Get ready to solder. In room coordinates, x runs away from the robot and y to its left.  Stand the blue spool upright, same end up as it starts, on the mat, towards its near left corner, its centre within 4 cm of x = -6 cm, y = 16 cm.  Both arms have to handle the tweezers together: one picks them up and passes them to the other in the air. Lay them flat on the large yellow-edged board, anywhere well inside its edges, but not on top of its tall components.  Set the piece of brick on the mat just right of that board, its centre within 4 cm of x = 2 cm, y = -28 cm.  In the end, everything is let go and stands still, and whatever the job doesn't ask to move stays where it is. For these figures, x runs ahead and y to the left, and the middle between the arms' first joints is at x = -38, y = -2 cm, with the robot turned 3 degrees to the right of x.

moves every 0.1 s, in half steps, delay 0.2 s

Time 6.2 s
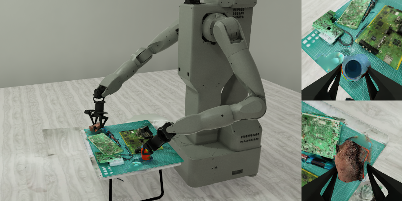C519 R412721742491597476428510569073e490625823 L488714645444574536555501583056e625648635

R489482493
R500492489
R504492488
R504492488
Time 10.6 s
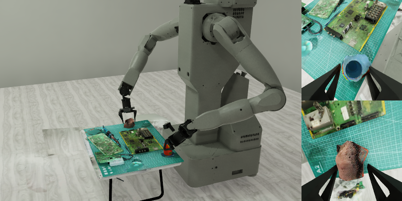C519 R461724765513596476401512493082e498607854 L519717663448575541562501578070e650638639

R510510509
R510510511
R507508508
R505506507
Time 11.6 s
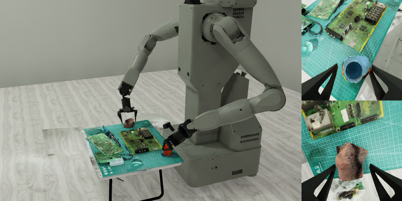C519 R461724764513596475401512493088e498607854 L519717664447575541562501578079e650638639

R456422456489498506500 L536444476
R479460425487496505491 L523456487499506498500
R506486406485492499491 L508466493500510500500
R514502410485492499482 L494468496500512500500
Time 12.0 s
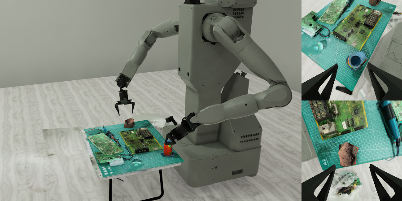C519 R456709762512595472401510492087e498601857 L523705659447574540562502578079e655632635

R509504443489496500482e497532475 L488474491501508502500
R503504450491496499482e500532477 L476484492501510502500
R503506444489496500482 L470494498501512502500
R506508430489496500482 L462494501499514503500
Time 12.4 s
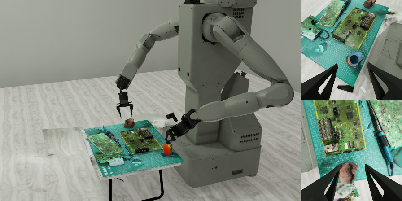C519 R458707746514592463401509486061e495606851 L523700659450574545567501574079e654629630

R506502440491496499482 L471492496499510503500
R506498434489494500482 L470492494499510503500
R500498430487496500482 L467496497501514502500
R497500427485496501488 L465498502501516502500
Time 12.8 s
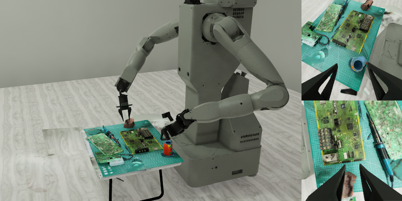C519 R459709735515590458402509483032e493611845 L516699660453573549573501568079e648632626

R498500448490498502500 L468494495499510503500
R505500443490496502500 L465492492499510503491
R503502433489496500500 L467494497501514502491
R500502423487496500500 L465498502501516502482
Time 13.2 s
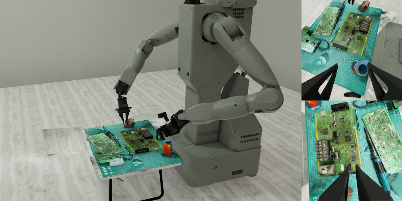C519 R458709723515586452402506480016e492615839 L511699660458573554579500562077e640634623

R501498440489496500500e502530465 L469494496499508503482
R506496440489496500500e504530464 L466492493499508503482
R508504435487496500500 L465494498501514502482
R506510430487494500500 L465500502501516502482
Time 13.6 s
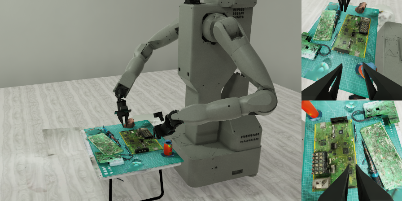C519 R458709712516583447403504477016e491620832 L506698661462573557583500555053e633636621

R502504448492496501500 L467494497499508504488
R506506440492496501500 L465490498499510504500
R503512433490496502500 L467494502501514502500
R499518432490498502500 L465500504500514500500
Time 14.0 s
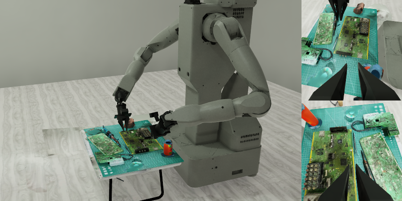C519 R459710699518578441404502474016e490625824 L500698661467572561588501547028e625638620

R504510447494498500500 L468494499501508502500
R510518462 L471490496501508504500
R507528474 L478494499501508502500
R504532482e514524474 L481500501500508500500
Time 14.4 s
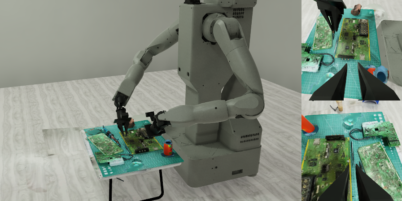C519 R459712688518575437404500472016e490629815 L494698662472572564592501540028e617640619

R508530486e516522479 L484498504501506502500
R510524488497498499500 L487498500501504502500
R507518489 L489498500
R503512486 L491498499500504500500
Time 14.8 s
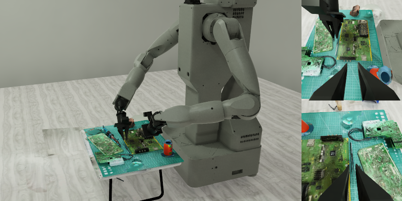C519 R459717686517576437404499473016e492632811 L492698663475571565593500535028e613641619

R502510489 L492500501
R505512490 L492498501501504502500
R505514490 L492498501501504502500
R504510494 L496500501
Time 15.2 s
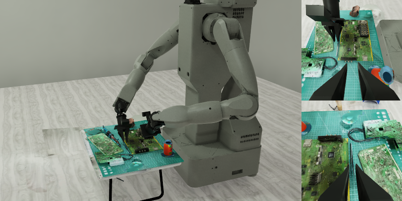C519 R460720684518575436404499472016e492634809 L490698663476571566594500534028e611641619

R505504496
hold
hold
hold
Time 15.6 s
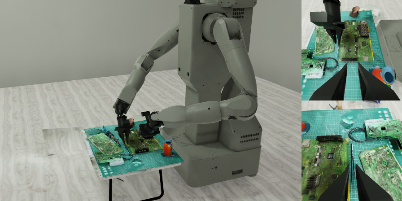C519 R460722683518575436404500472016e493634807 L489697663477571567595501532028e609641619

R501508491
R502514487500496500500
R503514486
R503512490
R499512496
R498508501
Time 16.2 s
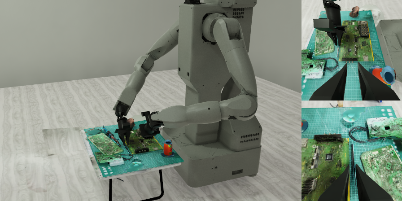C519 R461725681520575437405500470016e493635804 L489697663477571567595501532028e609641619

R498506501
R498508501
R498508501
R500510500
